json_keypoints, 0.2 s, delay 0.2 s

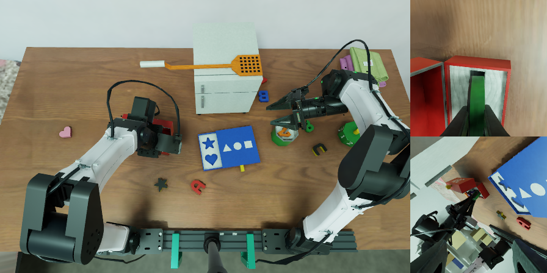R 368 -184 168, 4 86 -51, -59 -39 -71, 49. L 307 181 59, 19 -14 -97, -97 14 -21, 12. Camera 67 33 794, 34 -1 -94, 0 -100 1
{"right": {"points": [362.2, -287.0, 228.9, 388.0, -170.3, 192.6, 347.1, -197.3, 143.3]}, "left": {"points": [284.1, 197.9, 175.7, 291.4, 183.5, 55.8, 322.1, 179.0, 62.3]}}

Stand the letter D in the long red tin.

{"right": {"points": [362.1, -286.9, 228.9, 388.2, -170.1, 192.9, 346.8, -197.4, 143.0]}, "left": {"points": [310.0, 182.5, 172.9, 304.9, 180.5, 52.3, 329.8, 177.2, 54.0]}}
